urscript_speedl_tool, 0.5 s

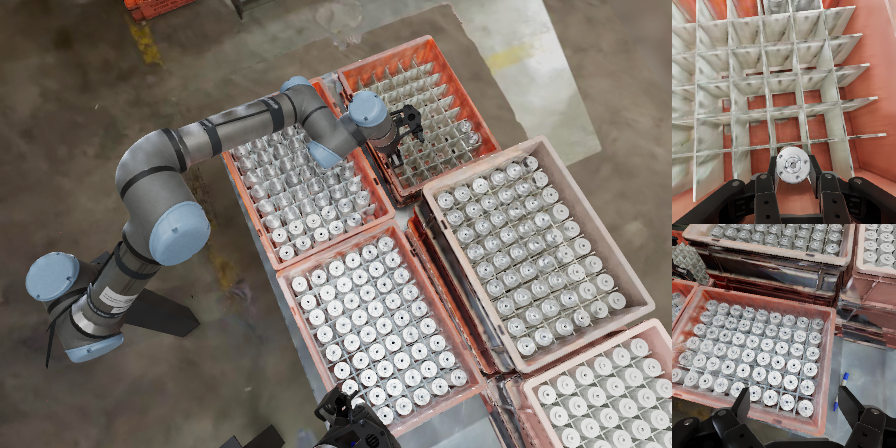R 60 845 -66, 39 85 34, 63 2 -77, 88. L 163 1171 573, 32 94 11, 33 0 -94, 34. Camera 1265, 0 95 30, 100 0 0

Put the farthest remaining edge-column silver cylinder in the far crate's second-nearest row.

speedl(in_tool([0.000, 0.000, 0.000, 0.00, 0.00, 0.00]), a=5) # right
rq_move(0) # right
speedl(in_tool([0.005, 0.000, -0.014, 0.01, 0.00, -0.02]), a=5) # left
rq_move(111) # left
